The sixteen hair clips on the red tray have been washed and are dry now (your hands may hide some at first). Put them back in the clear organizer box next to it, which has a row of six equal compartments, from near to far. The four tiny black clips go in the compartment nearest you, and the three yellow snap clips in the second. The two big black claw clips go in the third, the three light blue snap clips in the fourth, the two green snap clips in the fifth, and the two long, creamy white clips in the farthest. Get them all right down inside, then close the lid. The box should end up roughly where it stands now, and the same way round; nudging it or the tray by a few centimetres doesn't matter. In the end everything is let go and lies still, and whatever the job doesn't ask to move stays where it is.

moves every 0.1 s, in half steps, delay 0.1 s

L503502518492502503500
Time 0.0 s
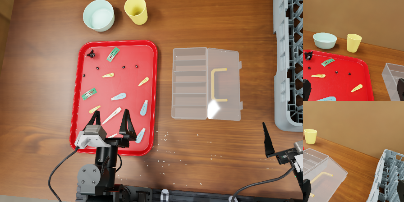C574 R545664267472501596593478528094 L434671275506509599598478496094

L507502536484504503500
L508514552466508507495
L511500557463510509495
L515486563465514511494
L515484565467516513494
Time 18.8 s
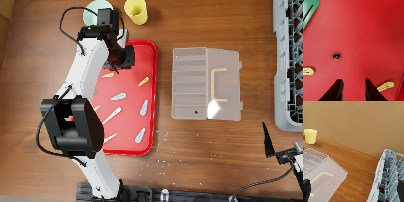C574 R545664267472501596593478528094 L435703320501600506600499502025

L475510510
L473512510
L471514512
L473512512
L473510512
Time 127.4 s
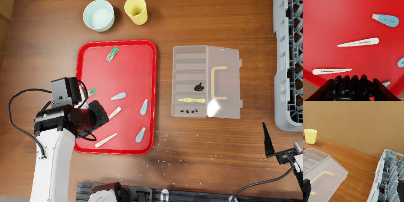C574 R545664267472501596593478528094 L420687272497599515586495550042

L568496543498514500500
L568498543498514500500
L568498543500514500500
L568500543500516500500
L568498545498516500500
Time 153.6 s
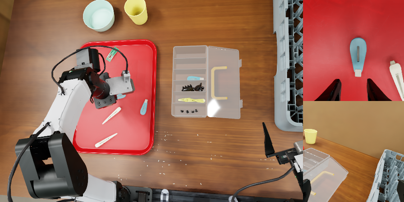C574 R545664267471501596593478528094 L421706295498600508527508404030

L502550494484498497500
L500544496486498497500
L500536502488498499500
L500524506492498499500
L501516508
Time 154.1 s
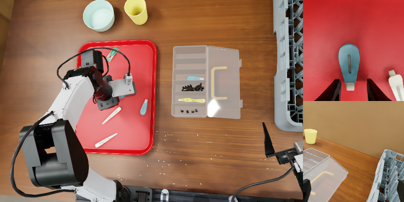C574 R545664267471501596593478528094 L421713293499600500527500404030

L501508512498500500495
L501508514500500500495
L501508512500498500494
L501508512498498498494
L501508510498500498494
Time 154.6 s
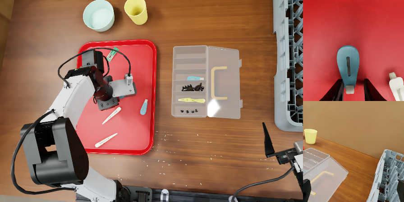C574 R545664267471501596593478528094 L421714294499600499527499404021

L500506506500500498494
L502504502500500500494
L502504500498500498494
L502504498498500498494
L502504498498500498495
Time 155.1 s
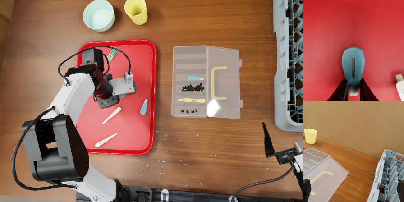C574 R545664267471501596593478528094 L421714295499600499527499404014

L502504498498500500495
L502490498504500500507
L502478498508500499500
L502454498514500501500
L502430500522500502500
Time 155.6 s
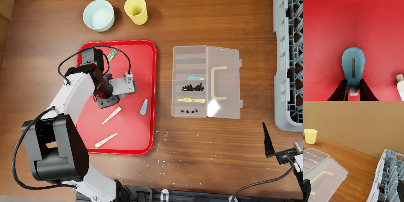C574 R545664267471501596593478528094 L421714295499600499527500404014

L510408503522502502500
L518402503514506501500
L539400509508510499500
L556390530510514499500
L573402538514516499500
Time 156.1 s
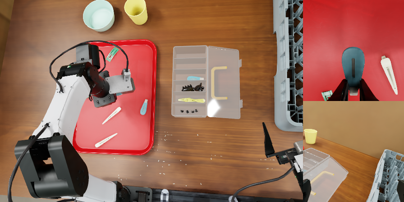C574 R545664267471501596593478528094 L425698295499600503523503403014

L579422540516512499500
L581442532512510497500
L583460530508508497500
L583476530504508498500
L586490525500508498500
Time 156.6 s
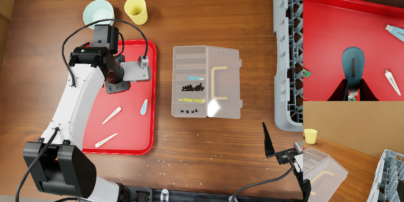C574 R545664267471501596593478528094 L440689303500600509513509401014

L586494521500508498500
L588492521502508498500
L588492519502508498500
L587494515502508498500
L589498511502508498500
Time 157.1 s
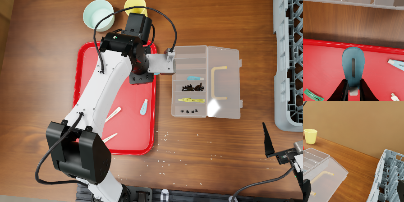C574 R545664267471501596593478528094 L457690308501600508504508400014

L583500508502508498500
L574500502500506498500
L562500497500506498500
L552498498
L544496497502504498500
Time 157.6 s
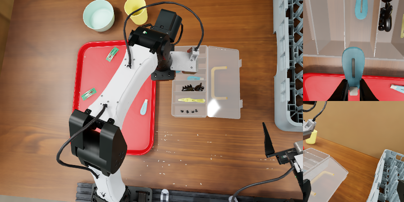C574 R545664267471501596593478528094 L472692310502600508497508400014

L532494498
L528492496
L528492498
L528492498
L528494498
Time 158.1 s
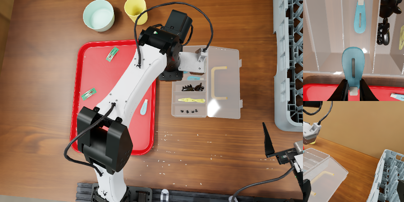C574 R545664267471501596593478528094 L477694310503600508495508400014

L526494498
L526492498
L524492496502500498500
L518490497
L512490499
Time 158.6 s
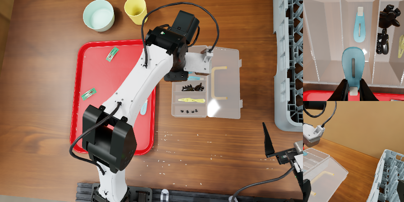C574 R545664267471501596593478528094 L481694309503600507495507400014

L510488499
L510488499
L510488499
L510488497
L508490497
L506492498
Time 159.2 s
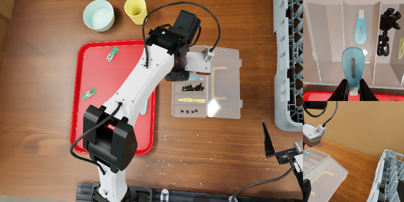C574 R545664267471501596593478528094 L482694309503600508495508400014

L502494500
L500494498
L500496498
L500496498
L500496498
L500496498
L500496498
L500496498
L500496498
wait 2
L500508498498500500500
L500518496494500502500
L500530496492500503500
L500542496490498505500
L500552496489498507500
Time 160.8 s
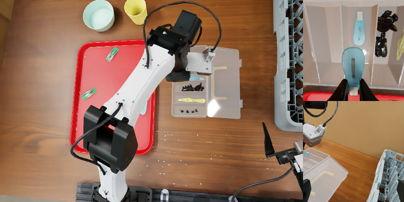C574 R545664267471501596593478528094 L482694309503600507495508400014

L498564494485498507500
L498562496487500507500
L498556498489500507500
L498542500492500505514
L500534502494500504505
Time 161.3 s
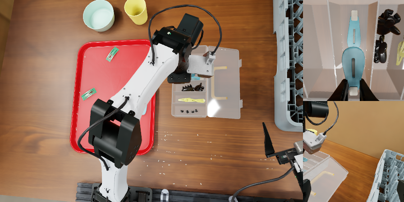C574 R545664267471501596593478528094 L482700308501600502495502400017

L500528502494500504500
L498528502494500502500
L500526502
L500524502
L498520502
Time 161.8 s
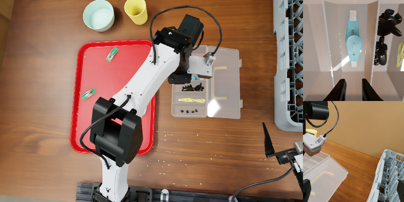C574 R545664267471501596593478528094 L482702308500600500495500400020

L500500504502500500500
L500480506
L500462506510500495500
L503446508513500493500
L500432506515500493500
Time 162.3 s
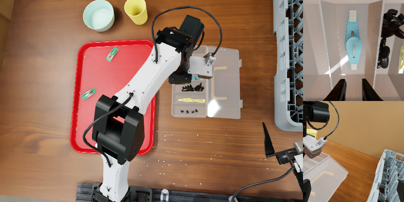C574 R545664267471501596593478528094 L482703308500600500495500400019

L500418506517500491500
L488412497517502491500
L473412486511506493500
L449436466508512495516
L428466451506516498516
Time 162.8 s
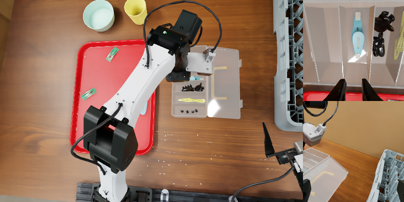C574 R545664267471501596593478528094 L481691307504600507494507400028

L430486457502514500508
L433498459502516500521
L432510457504518498520
L426514448504520498509
L424516448504522498517
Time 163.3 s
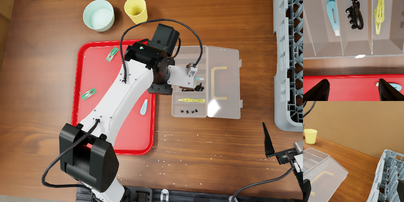C574 R545664267471501596593478528094 L469693299504600506488507401055

L428520449504524498517
L432524451502522498508
L440526455502522498500
L453524462502520498500
L461520467504518498500
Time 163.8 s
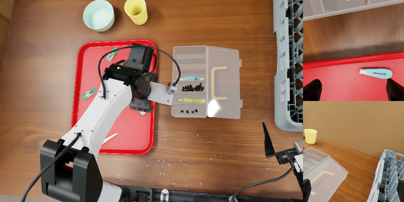C574 R545664267471501596593478528094 L456700291506600506479507403072

L468514472504514498500
L476506478502512498500
L480504481502510498500
L483504483504508498500
L480506479504506498500
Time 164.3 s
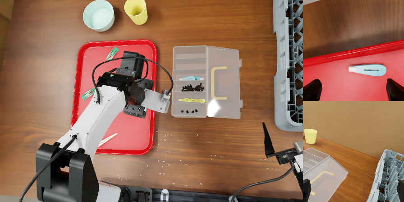C574 R545664267471501596593478528094 L451704288507600506473507404072

L482506481
L482506481
L482506481
L483502483
L487498487
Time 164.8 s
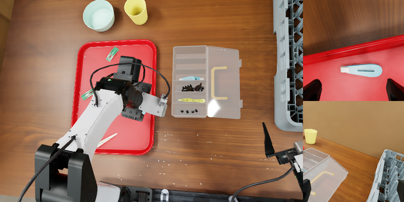C574 R545664267471501596593478528094 L449706287508600506471508404072

L491496489
L493494489
L491494489
L491494489
L493494492
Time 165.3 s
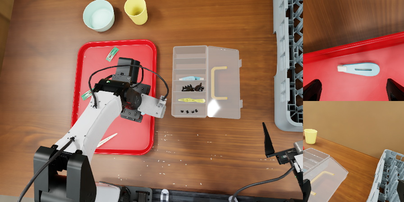C574 R545664267471501596593478528094 L448706286508599506471508405072

L498498494
hold
hold
hold
hold
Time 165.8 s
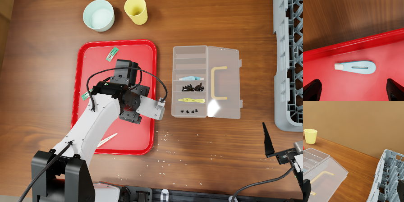C574 R545664267471501596593478528094 L448706285508599507470509405072

hold
L500508500496500502500
L502518500494498502500
L504528502490498503500
L504536502488496503500
L504542502486496503500
L504538504486496503500
L504532506488496503500
L505526510490496503500
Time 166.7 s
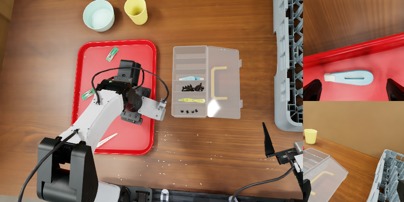C574 R545664267471501596593478528094 L447712283507600500470502405072

L507514515
L505510514
L505506514498498502495
L507504513500498502495
L505504514500498502494
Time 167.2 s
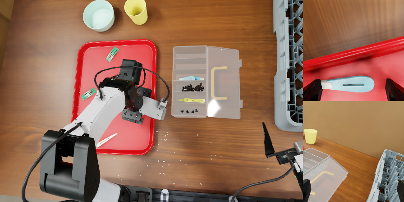C574 R545664267471501596593478528094 L447714283507600497470499405068

L505504512498496502494
L503504510498496502494
L502504506500498502494
L500504500500500502494
L500504498498500502494
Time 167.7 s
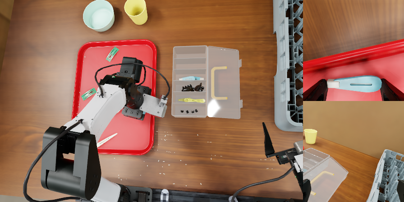C574 R545664267471501596593478528094 L448714285507600497472499404057

L500504498498502502494
L500504498500502502494
L500504498500502502495
L500504496498500500507
L500490496504500500500
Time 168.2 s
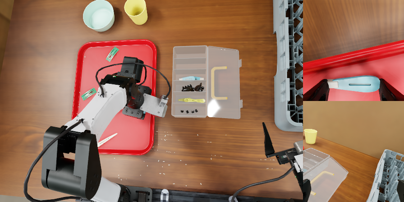C574 R545664267471501596593478528094 L448714285506600497472499404055

L500476498508500497500
L500452498516500497500
L500428498526500494500
L502416502522488494500
L504420504512476497500
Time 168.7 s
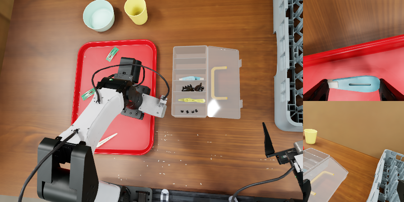C574 R545664267471501596593478528094 L448708286507600505473507404055

L506432506502462498500
L510428521504452498500
L512426527506446500500
L512428529506444500500
L517436533506444500500
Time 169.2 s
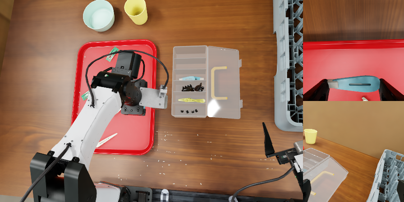C574 R545664267471501596593478528094 L450697287506600505495505400055

L519444535504442498500
L523458536502442498500
L525468536500442498500
L527474538498442498500
L527478540498440498500
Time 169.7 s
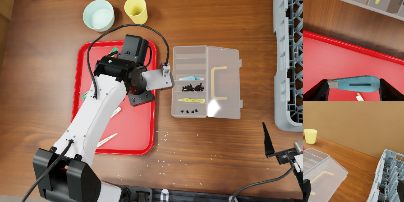C574 R545664267471501596593478528094 L455689294505600506528505404055

L527484542500440498500
L529486540500440498500
L531488538500442498500
L533488536500442496500
L535488533500442496500
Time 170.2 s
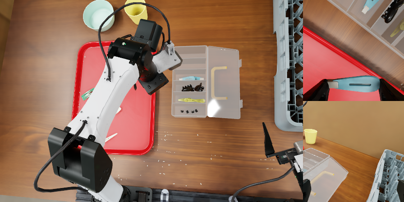C574 R545664267471501596593478528094 L464689302504600505561501421055

L536490529500440496500
L540492527502440496500
L542494523502440496500
L541496517500440496500
L541496515500440496500
